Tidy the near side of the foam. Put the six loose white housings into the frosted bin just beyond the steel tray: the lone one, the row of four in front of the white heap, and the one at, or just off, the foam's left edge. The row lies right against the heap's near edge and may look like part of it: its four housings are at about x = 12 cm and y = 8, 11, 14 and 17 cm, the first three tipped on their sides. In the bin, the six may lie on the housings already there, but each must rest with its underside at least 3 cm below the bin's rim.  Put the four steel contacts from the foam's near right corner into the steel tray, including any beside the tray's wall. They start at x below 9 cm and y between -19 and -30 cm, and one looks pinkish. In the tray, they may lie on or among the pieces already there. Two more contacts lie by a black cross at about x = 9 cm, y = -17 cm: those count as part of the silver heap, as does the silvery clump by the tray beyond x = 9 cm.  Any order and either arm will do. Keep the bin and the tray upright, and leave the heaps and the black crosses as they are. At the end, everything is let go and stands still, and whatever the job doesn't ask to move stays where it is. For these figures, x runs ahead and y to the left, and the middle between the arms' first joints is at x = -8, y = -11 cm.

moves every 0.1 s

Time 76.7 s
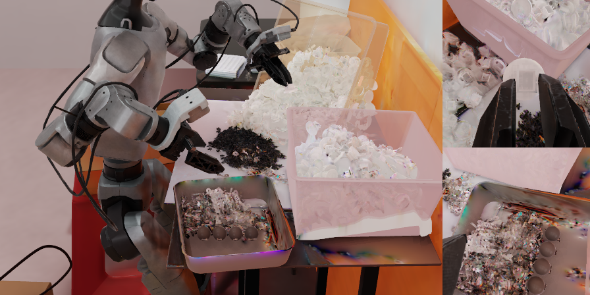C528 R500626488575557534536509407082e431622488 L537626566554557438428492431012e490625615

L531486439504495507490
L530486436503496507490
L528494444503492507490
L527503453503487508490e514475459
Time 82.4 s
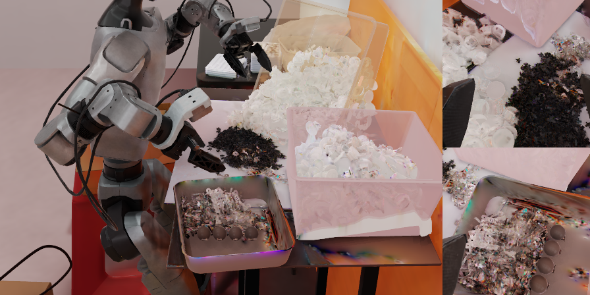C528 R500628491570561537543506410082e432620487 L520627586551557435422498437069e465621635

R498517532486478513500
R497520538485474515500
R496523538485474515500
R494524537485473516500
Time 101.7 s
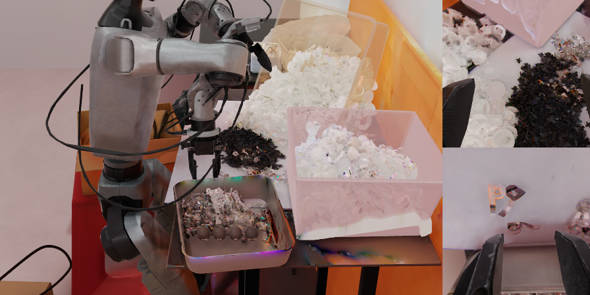C528 R493666527502598479600499506032e504592510 L520627586551557435422498437069e465621635

R499507497
R499509497
R501509497
R501506498
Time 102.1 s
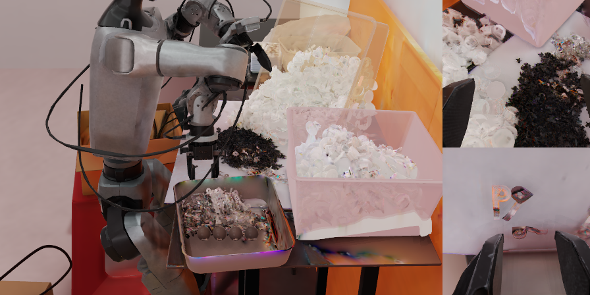C528 R492668526502598479600500506032e504594509 L520627586551557435422498437069e465621635

R501503499
hold
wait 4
R501502500
R500502500
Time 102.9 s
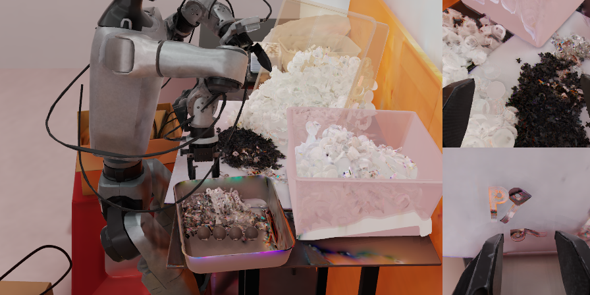C528 R492669526502598479600499506032e504595509 L520627586551557435422498437069e465621635

hold
hold
R500507500
R500508500
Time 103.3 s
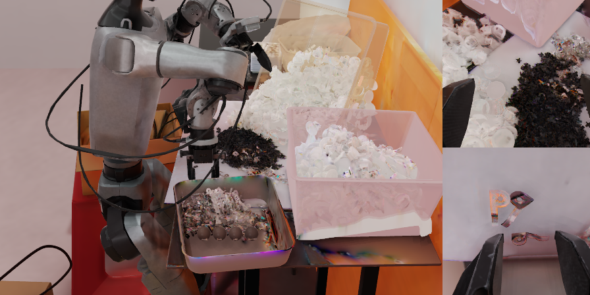C528 R492670526501598479600500507032e504595509 L520627586551557435422498437069e465621635

R501506500
R500503499
R500502499499500499467
R500500499499500499467
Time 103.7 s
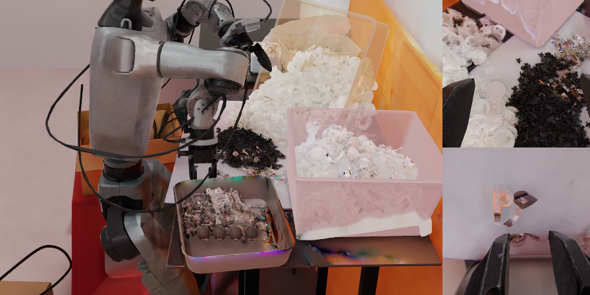C528 R492670526501598478600501508024e504596509 L520627586551557435422498437069e465621635

R501501500500501499477
R501501499500501499477
R501501499500501499477
hold
hold
hold
R501500499
R500500500500500500490
hold
R500499500
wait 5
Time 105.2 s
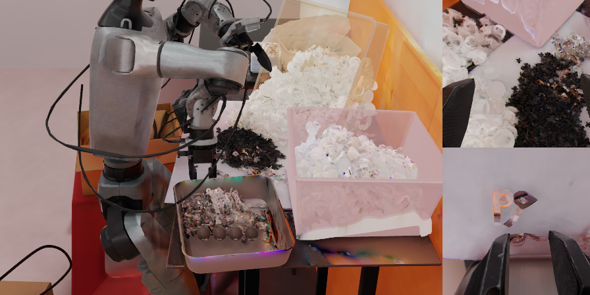C528 R492670526501598478600500508024e504595510 L520627586551557435422498437069e465621635

R500489504
R500479508
R497467510504502504490
R494461510508503507490
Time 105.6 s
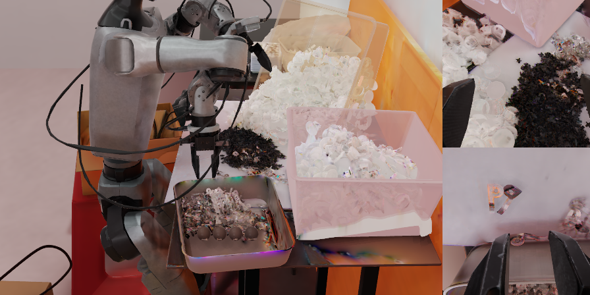C528 R493662529502598481600499505024e502589508 L520627586551557435422498437069e465621635

R496467496513504509490
R497476484516503510490
R507490469512499505490e453493442
R512497463506494501490e454493458
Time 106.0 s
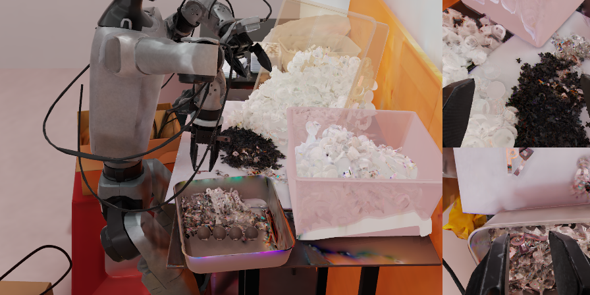C528 R492654521490599497599510498024e491583490 L520627586551557435422498437069e465621635

R510506467496489499490
R508511470488486497490
R505515481488488497490
R504515485491494497490
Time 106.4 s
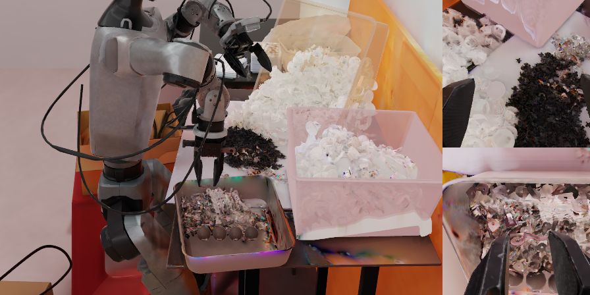C528 R494658513493599487599509511024e487584487 L520627586551557435422498437069e465621635

R503515491495497498490
R504514494496499498490
R504509496498500498514
R503504498499500499506
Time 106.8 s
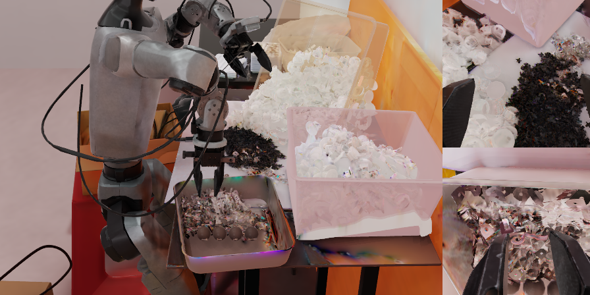C528 R494662511494598483599508512028e490587488 L520627586551557435422498437069e465621635

R502500498
R502500499
hold
hold
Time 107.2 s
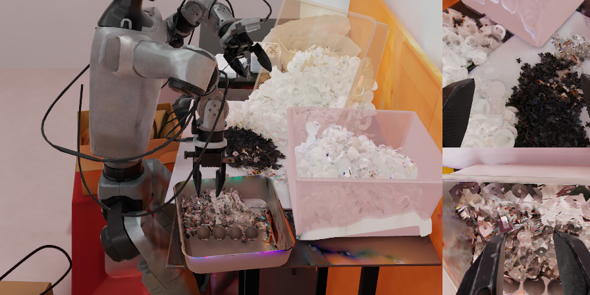C528 R495662511495598483599507512030e490587488 L520627586551557435422498437069e465621635

hold
hold
hold
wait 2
R499491501501502500500
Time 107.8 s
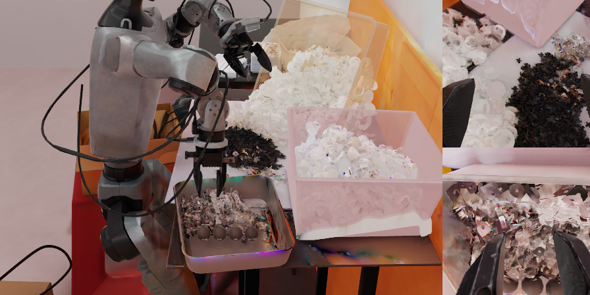C528 R495662511495598483599507512030e489587488 L520627586551557435422498437069e465621635

R499481501502503500500
R496480506509512500500
R491485510515521501500
R490491516521529501500
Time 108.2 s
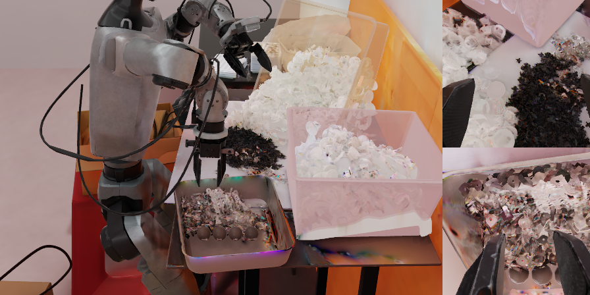C528 R495655511495600495600505495030e482583484 L520627586551557435422498437069e465621635

R492494520524531501500
R494495522524533500500
R495495525524533499500
R493496536517529498500
